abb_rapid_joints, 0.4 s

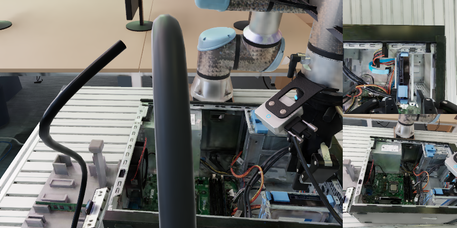R joints 84 -77 95 -108 -90 87, 579 76 216, 0 0 -100, 100 -5 0, 36. Camera 916 -118 567, -82 -2 -57, -3 100 0
MoveAbsJ [84.2,-77.2,94.6,-107.7,-89.7,87.3], vmax, fine, tool0;
g_MoveTo 35.7;

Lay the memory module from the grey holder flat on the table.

MoveAbsJ [68.2,-74.8,92.4,-107.7,-89.6,71.4], vmax, fine, tool0;
g_MoveTo 36.3;
